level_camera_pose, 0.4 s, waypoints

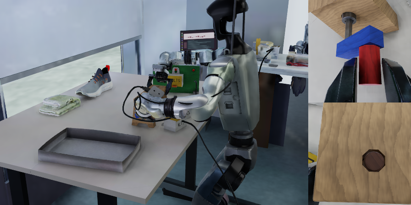R 14 460 1457, -20 75 -63, -95 -1 30, 73. L -39 469 1204, -6 58 81, 82 49 -28, 18. Camera 549, 0 33 94, 100 0 0
R504615614480575437405499530073 L490617551494558581582549472018

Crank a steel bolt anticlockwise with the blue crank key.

R504616615479576439405499532033 L481611554494558582583548472000
